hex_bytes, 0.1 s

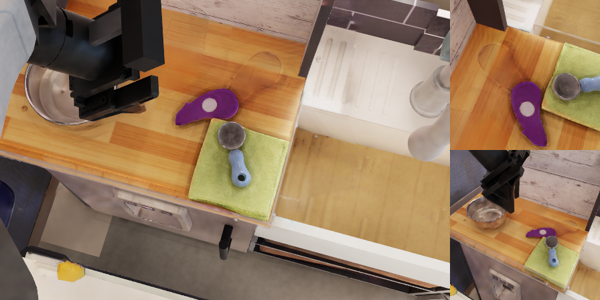R -103 665 246, 64 77 6, 8 1 -100, 56. Camera 769, 0 97 25, 100 0 0

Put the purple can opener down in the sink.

7F57FA8037F37FE80E3F6
